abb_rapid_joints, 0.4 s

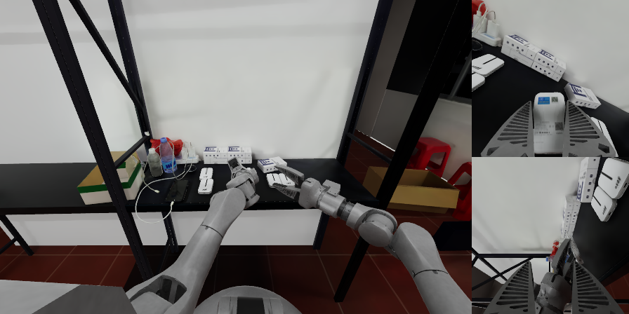R joints -80 -18 9 -84 108 -55 -2, 382 -102 150, 71 71 1, 1 0 -100, 75. L joints 68 -7 21 -87 -40 21 40, 499 20 81, 91 -3 -42, 18 -87 47, 62. Base. Camera -241 27 557, 89 4 -46, 5 -100 -1
T_ROB_R: MoveAbsJ [-79.6,-17.8,8.8,-83.7,108.3,-55.3,-1.7], vmax, fine, tool0;
T_ROB_R: g_MoveTo 74.8;
T_ROB_L: MoveAbsJ [67.8,-7.3,21.3,-87.5,-40.1,21.4,40.5], vmax, fine, tool0;
T_ROB_L: g_MoveTo 62.2;
Set_base [0.0,0.0,0.0];

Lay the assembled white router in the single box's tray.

T_ROB_R: MoveAbsJ [-79.4,-16.6,7.9,-84.3,107.6,-54.2,-2.2], vmax, fine, tool0;
T_ROB_R: g_MoveTo 76.1;
T_ROB_L: MoveAbsJ [74.4,-5.9,15.7,-93.7,-49.2,18.7,29.6], vmax, fine, tool0;
T_ROB_L: g_MoveTo 55.6;
Set_base [0.3,-0.1,0.0];
